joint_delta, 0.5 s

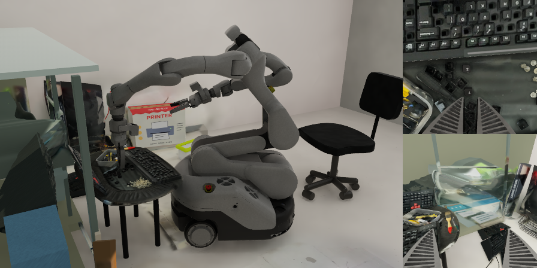R joints -128 4 9 -163 4 -16 7, 336 -263 213, 93 0 -36, 1 -100 2, 119. L joints -44 18 132 -54 -8 -33 -55, 576 146 43, 1 1 -100, -41 91 1, 20. Base. Camera 249 1891 837, -4 -94 -34, -100 4 0

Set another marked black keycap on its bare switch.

L504497496507497496499502 B500500500
